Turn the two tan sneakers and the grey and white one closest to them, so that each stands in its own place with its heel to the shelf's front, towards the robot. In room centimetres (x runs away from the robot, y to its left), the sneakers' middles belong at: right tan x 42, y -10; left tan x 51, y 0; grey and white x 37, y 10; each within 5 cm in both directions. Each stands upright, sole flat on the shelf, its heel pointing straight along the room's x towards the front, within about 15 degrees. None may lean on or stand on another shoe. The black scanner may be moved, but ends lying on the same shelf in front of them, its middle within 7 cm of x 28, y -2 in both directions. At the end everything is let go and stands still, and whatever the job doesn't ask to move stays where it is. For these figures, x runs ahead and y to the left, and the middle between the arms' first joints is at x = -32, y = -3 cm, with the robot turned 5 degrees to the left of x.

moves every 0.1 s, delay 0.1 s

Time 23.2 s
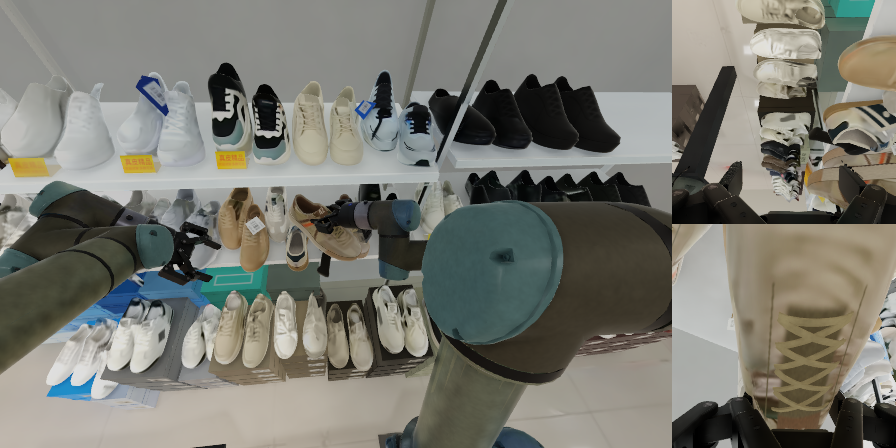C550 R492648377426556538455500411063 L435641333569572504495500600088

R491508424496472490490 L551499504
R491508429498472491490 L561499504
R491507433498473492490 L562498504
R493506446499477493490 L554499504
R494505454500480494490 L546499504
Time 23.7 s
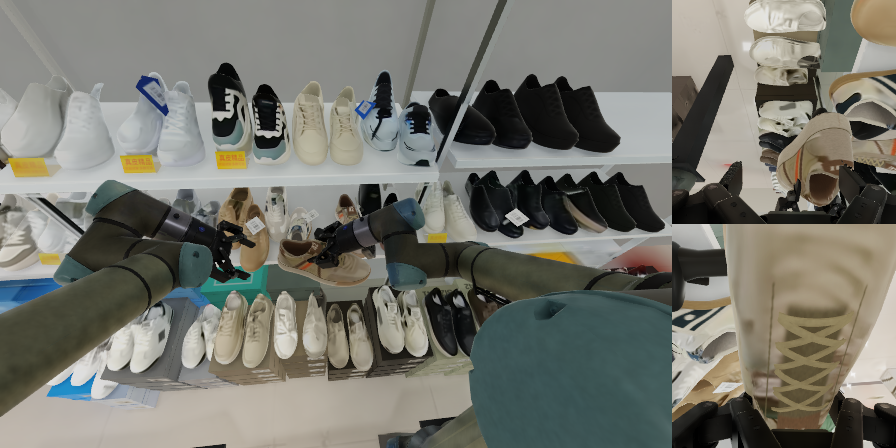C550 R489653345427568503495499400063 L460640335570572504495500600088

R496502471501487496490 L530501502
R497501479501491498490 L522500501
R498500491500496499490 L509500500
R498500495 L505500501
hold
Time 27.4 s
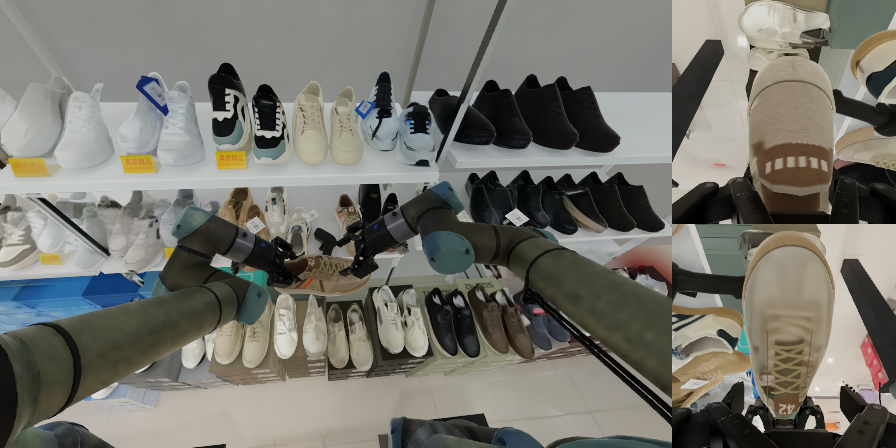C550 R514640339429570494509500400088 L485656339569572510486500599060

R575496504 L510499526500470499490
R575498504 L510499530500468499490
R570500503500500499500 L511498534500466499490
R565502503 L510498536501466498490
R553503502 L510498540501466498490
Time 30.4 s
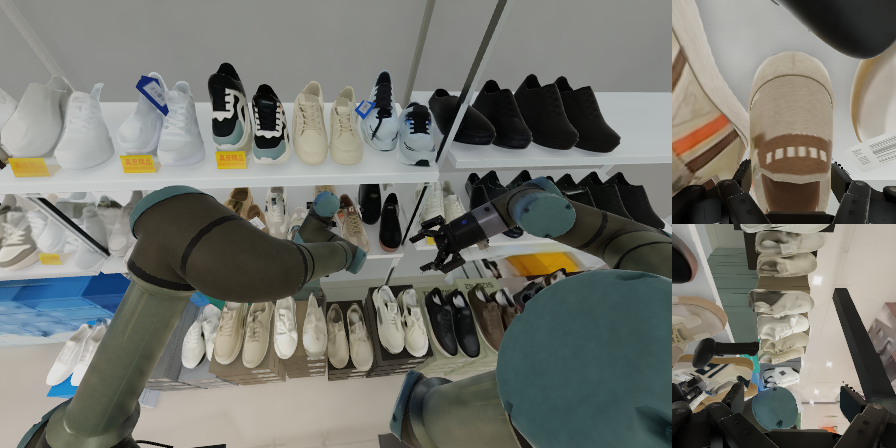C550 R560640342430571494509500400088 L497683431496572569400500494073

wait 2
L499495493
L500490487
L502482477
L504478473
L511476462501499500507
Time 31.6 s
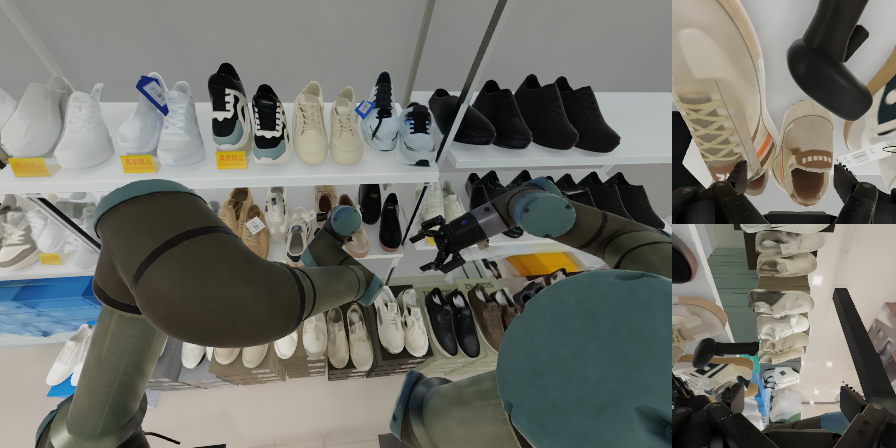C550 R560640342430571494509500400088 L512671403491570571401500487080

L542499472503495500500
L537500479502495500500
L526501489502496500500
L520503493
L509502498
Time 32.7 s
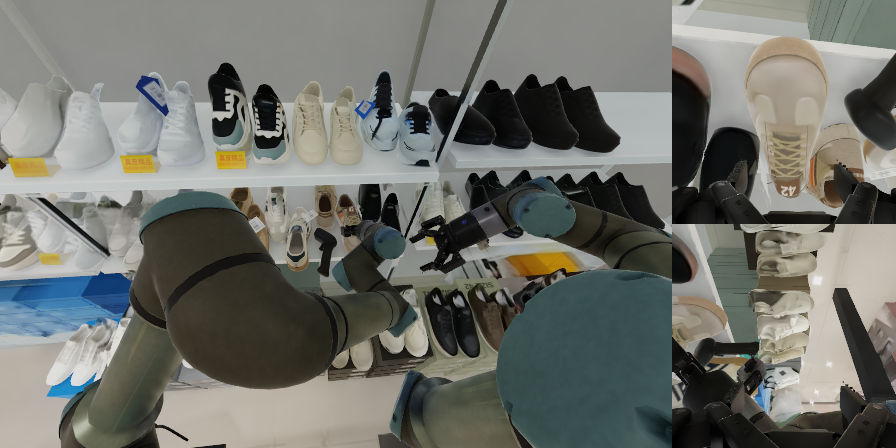C550 R560640342430571494509500400088 L527673397485567573402500480080

L493527537
L493528538
L494524533
L496517523499500500500
L497512517
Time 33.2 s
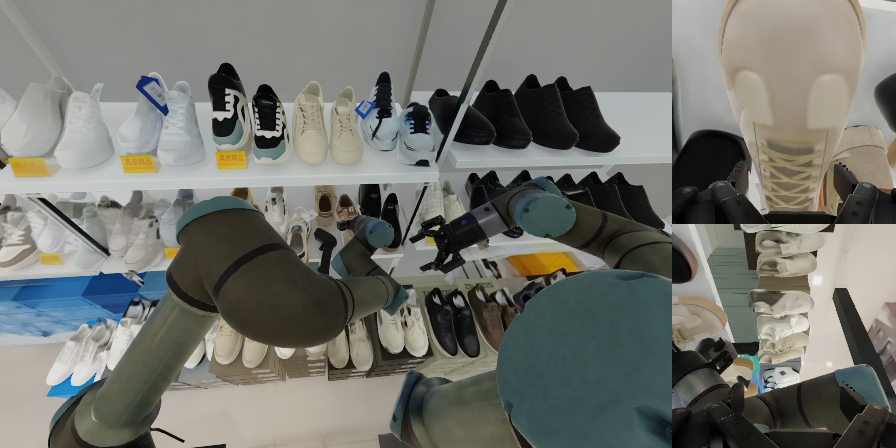C550 R560640342430571494509500400088 L524684412485568572402500480080

L499504508499500500460
L499501503500500500460
L500499500500500500460
L500499500500500500460
L500499500500500500460
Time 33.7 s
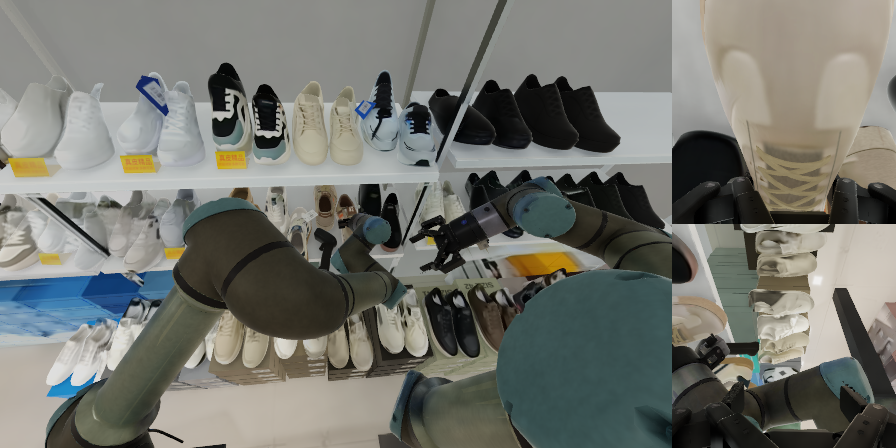C550 R560640342430571494509500400088 L524685414485568571402500480058

L500499500500500500460
L501490498500500500460
L501482496
L504469483500504500490
L507463471500508500490
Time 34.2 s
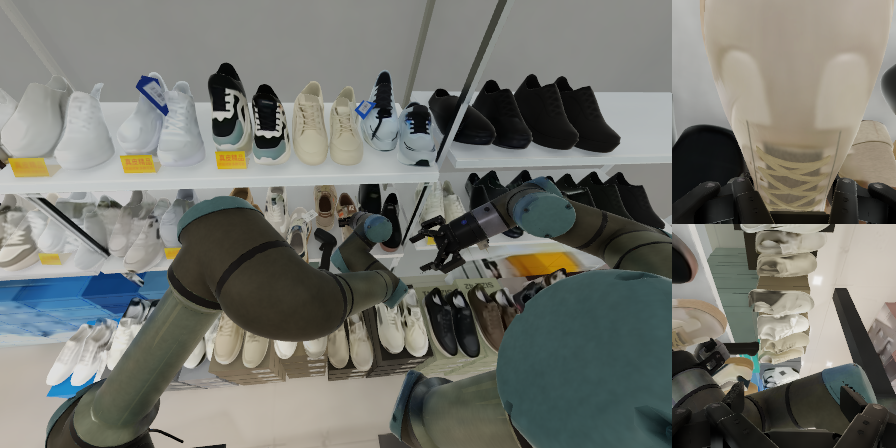C550 R560640342430571494509500400088 L524681412485569571402499480058

L510462455500513500490
L511467448500515499490
L511473438500520499490
L510476434501524499490
L510480434501529500490
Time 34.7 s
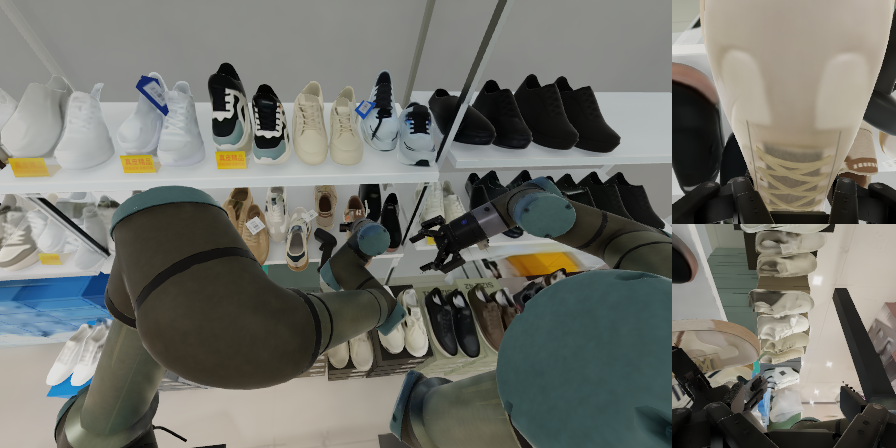C550 R560640342430571494509500400088 L529667388505569572400500507058

L510483437501532500490
L511487445500533500490
L510489450500533500490
L510491457500532500490
L508492461500532499490
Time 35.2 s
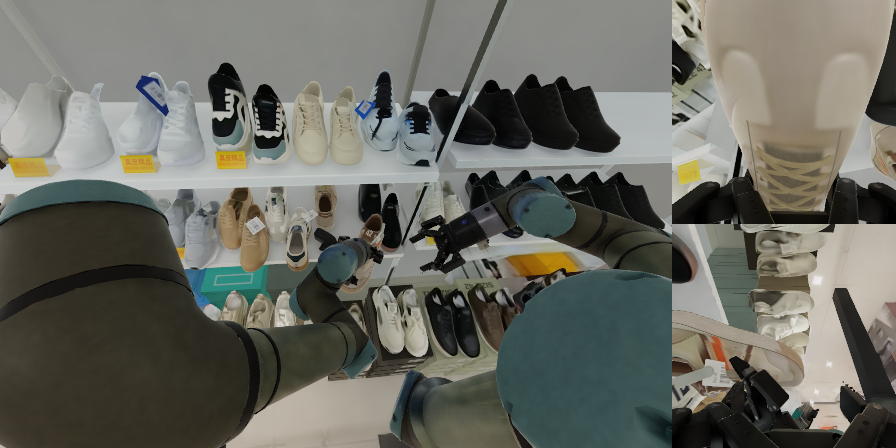C550 R560640342430571494509500400088 L534662363539569561416499555058

L508493466500533499490
L507494468500533499490
L507494471501533500490
L507495472501532500490
L506495476501530500490
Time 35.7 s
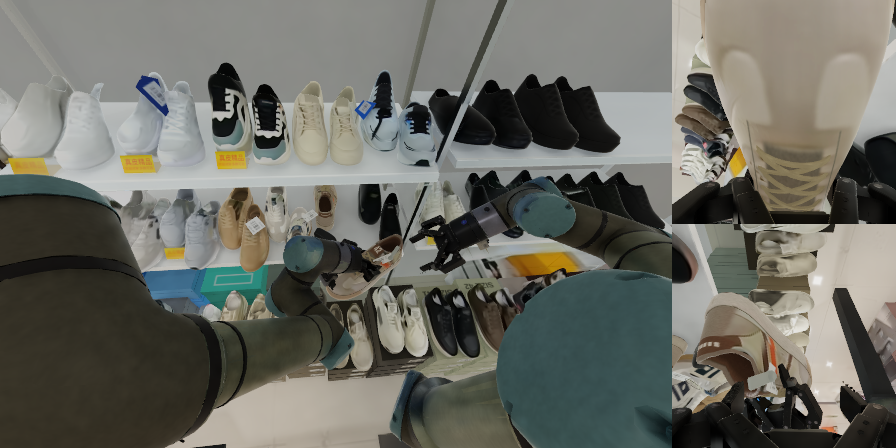C550 R560640342430571494509500400088 L537660348564569533455500589058

L506495479500528499490
L505495484500523499490
L504496487500519499490
L503499491500513500490
L502499494500509500490
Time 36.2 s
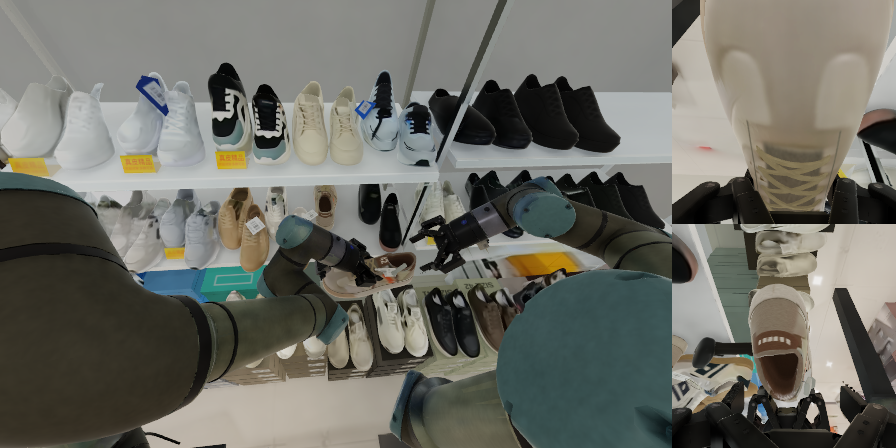C550 R560640342430571494509500400088 L539658341572568509488500599058

L501499497500504500490
hold
hold
hold
R495507500
R491514500
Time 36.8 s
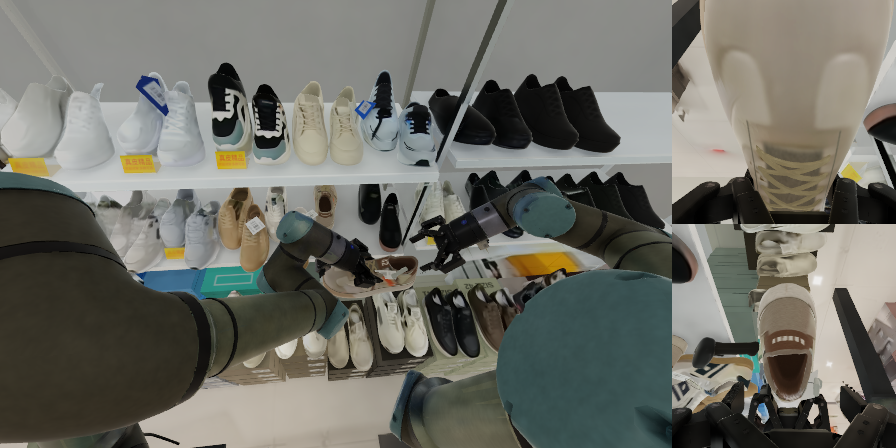C550 R560641342430571494509500400088 L540658340573569506491500600058

R480526499
R473532499
R470532498
R473527498
R481519498
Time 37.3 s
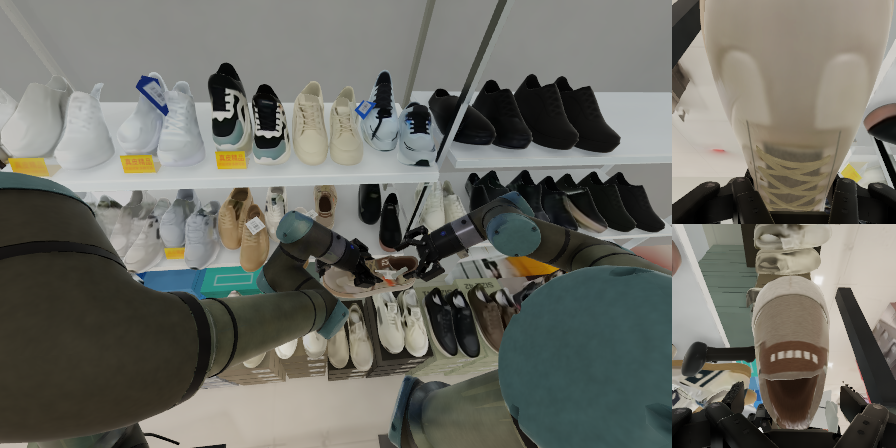C550 R550653341430571494509500400088 L540658340573568506491500600058

R486514498
R493506499500500499460
R496501499500500499460
R499499500500500500460
R500499499500500500460
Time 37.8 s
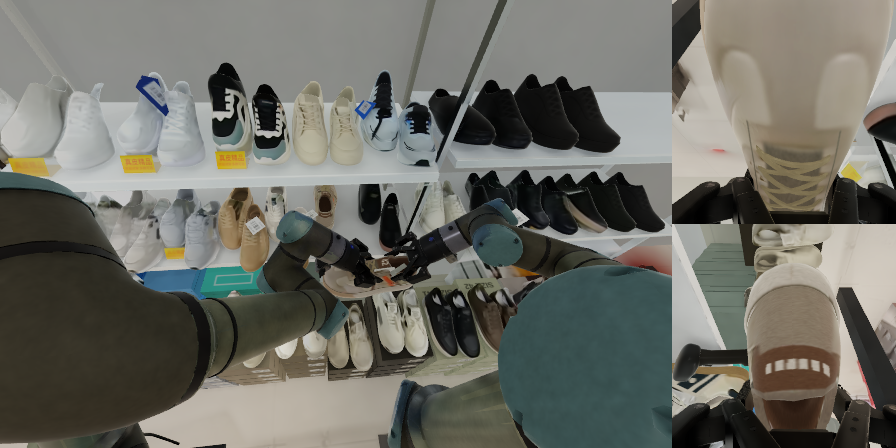C550 R546656341431572494509500400057 L540658340573568506491500600058

R500500500500500500460
R500500500500500500460
R500500500500500500460
R500500500500500500460
L500500500500500500530
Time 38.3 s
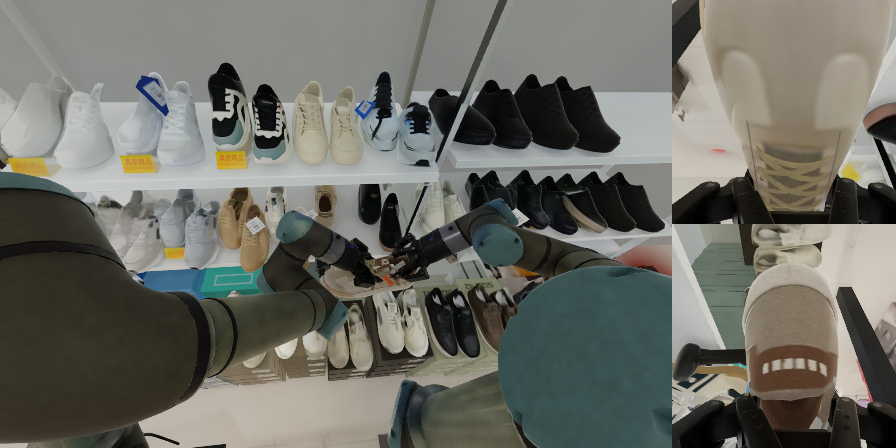C550 R546656341430572494509500400056 L539658340573568506491500600058

L499500500500500500530
L493494499500500500530
L487489499500500500523
L471480498500500501510
L460475498
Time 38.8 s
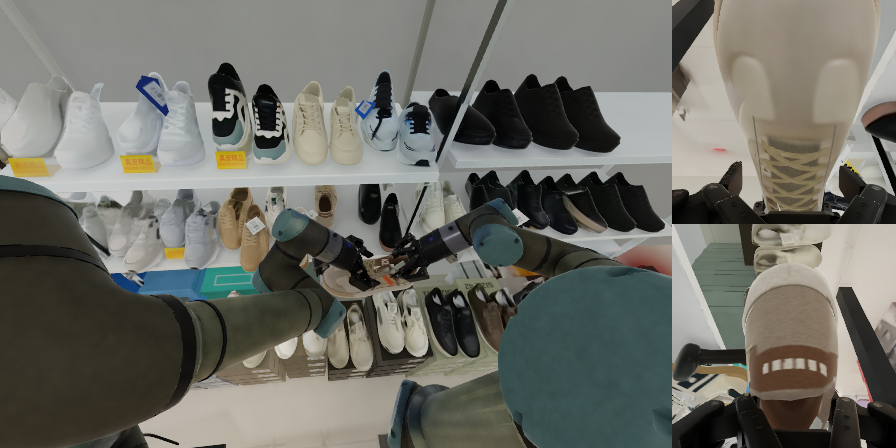C550 R546656341430572494509500400056 L536654339573568506492500600088

R498500502500504500490 L444473496
R496501505500508500490 L437476495
R492501509500517500490 L430480494
R491502513500523500490 L429483495500500501500
R488502516500530500490 L429487494
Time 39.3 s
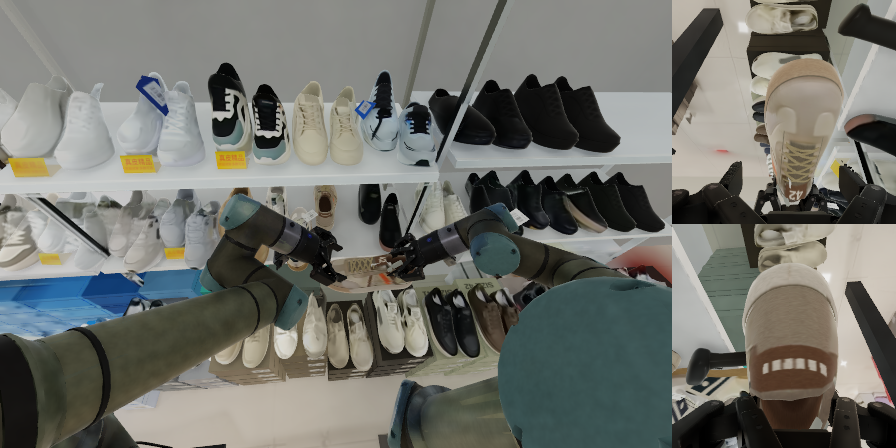C550 R544657344431572506491500400056 L508643336572569506492500600088

R487503519500533500490 L428489494500500502500
R485503520500535500490 L428490493
R485503521500534500490 L428491494500499502500
R486503523501534500490 L428492493
R486505525500534500490 L428493493500500502500
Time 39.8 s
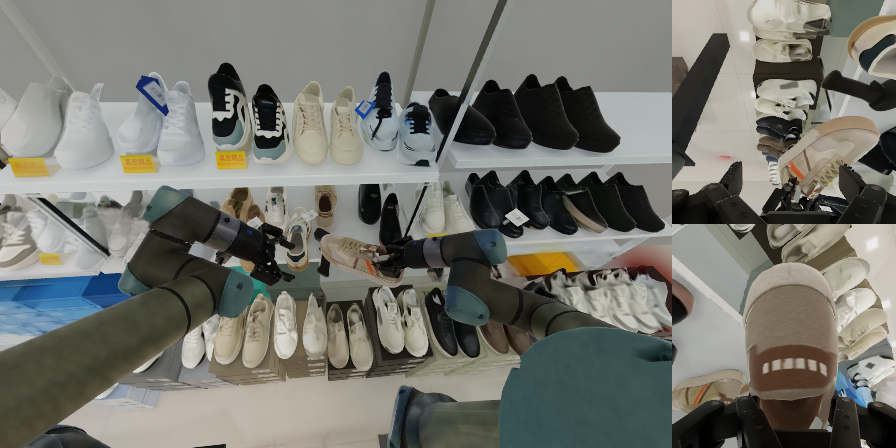C550 R538658353444572541442500419056 L476638333571570506491500600088

R486506529500534501490 L433494494
R486507533500534501490 L439494495
R486509540500534500490 L450495496500499501500
R485511546500534500490 L458496497
R483516554500531500490 L472498498
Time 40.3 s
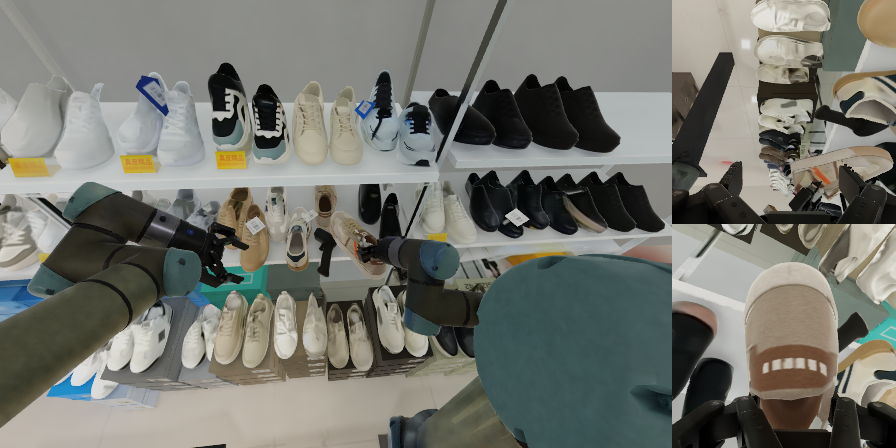C550 R531662369473572564408500461056 L450636330570572506491500600088

R482520558501529500490 L479499499
R484523557500523500490 L491500499
R486523552500518500490 L495500500
R491525542500511500490
R492525535500508500490
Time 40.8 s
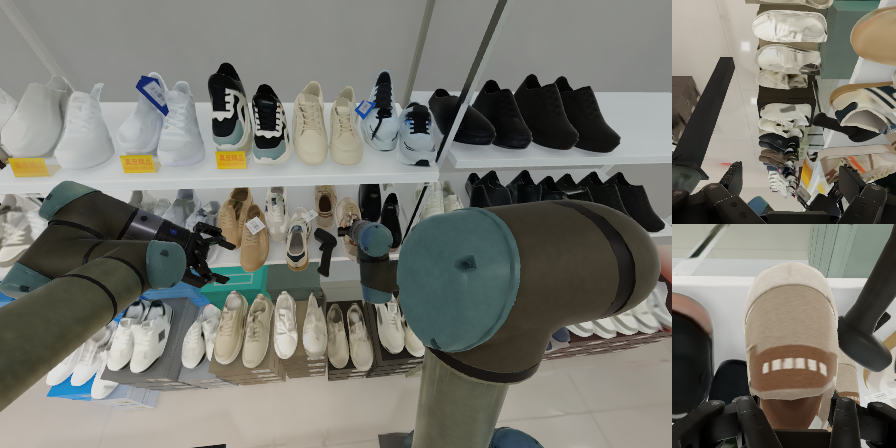C550 R524672393496572570400500494056 L445635329569572506491500600088

R496525522500505500490
R497523516500504500490
R499520507
R499515505
R499509502501500500515
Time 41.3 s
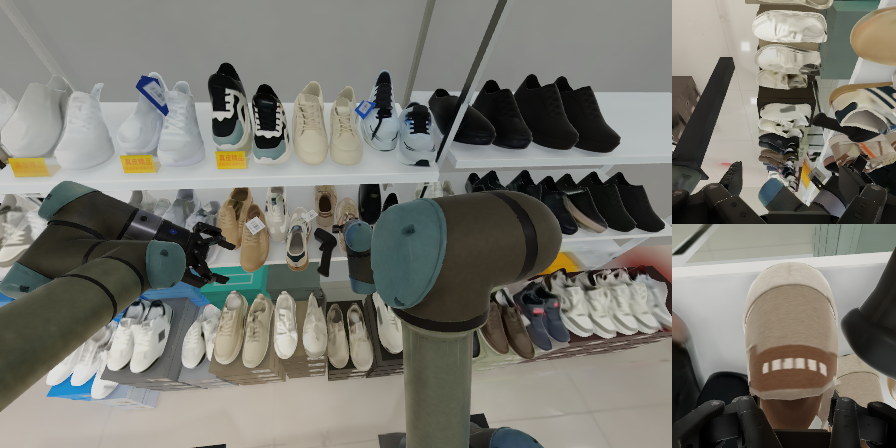C550 R523682400500572569400500500056 L445635329569572506491500600088

R500504501501500500515
R500501501500500500515
R500500500500500500512
hold
hold
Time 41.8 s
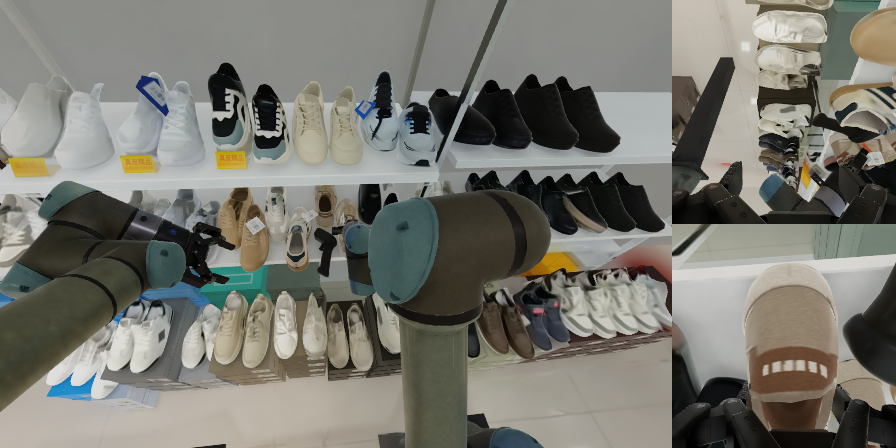C550 R523683401500571570400500500070 L445636329569572506491500600088

hold
hold
R500495493
R500490487
R501482480500499500500
R501478478
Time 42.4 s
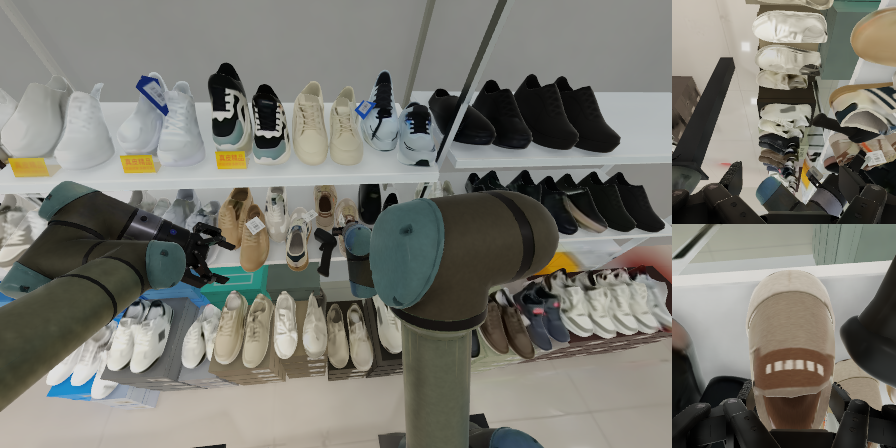C550 R523681397500572570400500500070 L445636329569572506491500600088

R503471471500497500517
R504467467500496500517
R506459457501493500517
R508454451501490501505
R508451446502486501500
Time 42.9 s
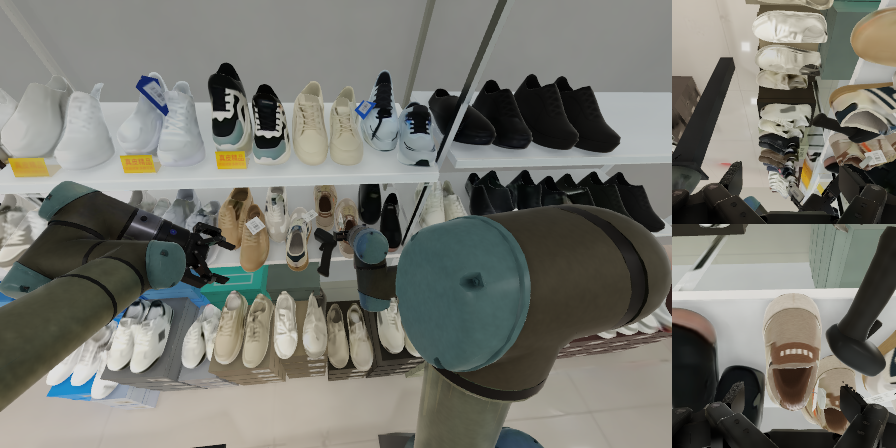C550 R526665380494571570400500491087 L445636329569572506491500600088

R508451445502484500500
R506456447502483500500
R506459450502483500500
R505468459501484501500
R504473465501487500500
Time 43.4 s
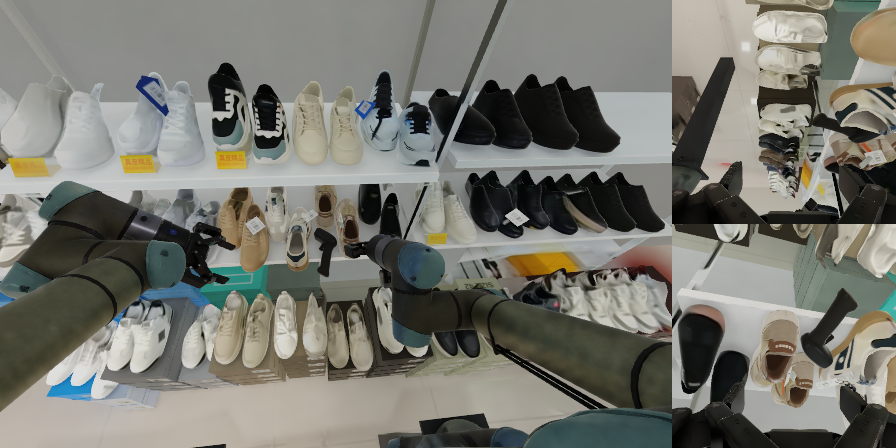C550 R529646356476570567406500466087 L445636329569572506491500600088

R503483477501491500500
R502487483501494500500
R501495493501497500500
R500497497
hold
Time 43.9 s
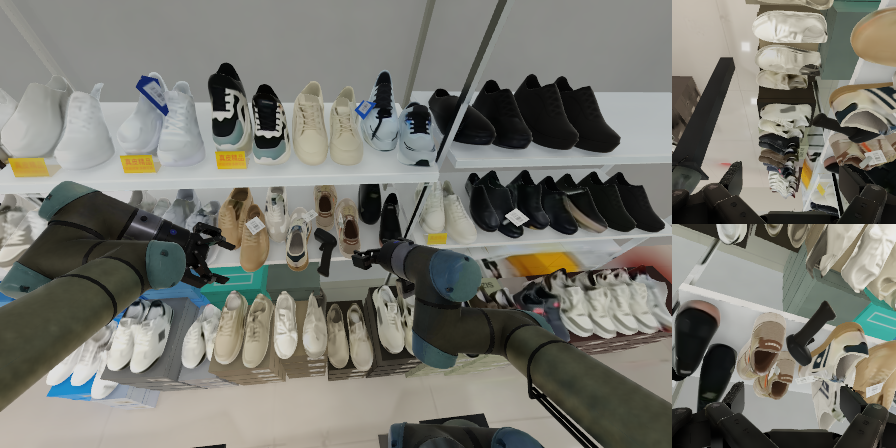C550 R530641349470569566409500458087 L445636329569572506491500600088

hold
hold
hold
hold
hold
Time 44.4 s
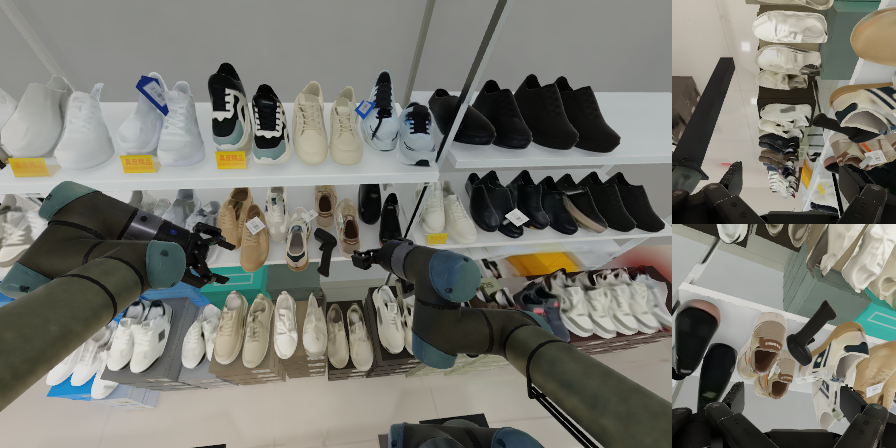C550 R530641349470569566409500458087 L445636329569572506491500600088

hold
hold
hold
hold
hold
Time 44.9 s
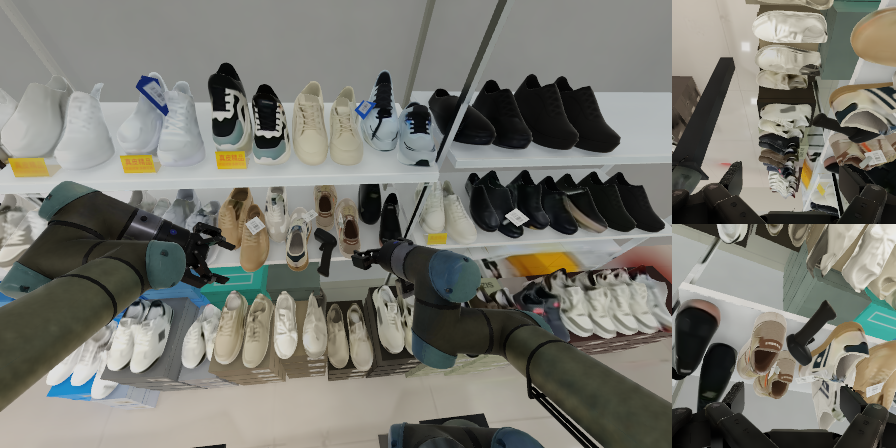C550 R530641349470569566409500458087 L445636329569572506491500600088

hold
hold
hold
hold
hold
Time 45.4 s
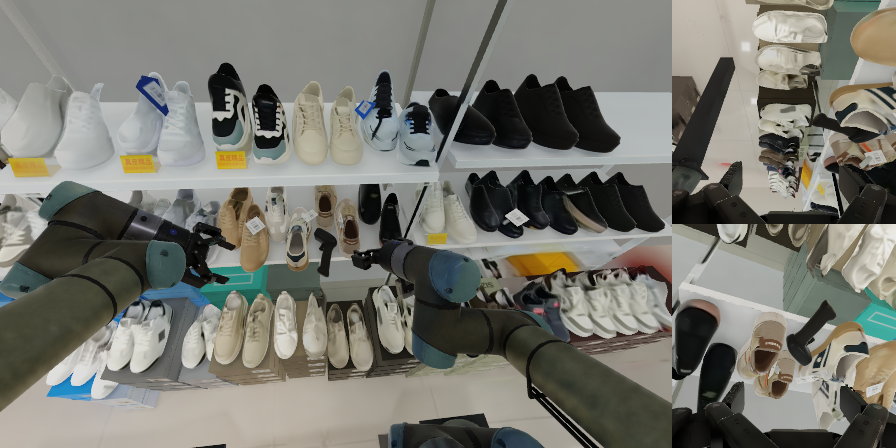C550 R530641349470569566409500458087 L445636329569572506491500600088

done
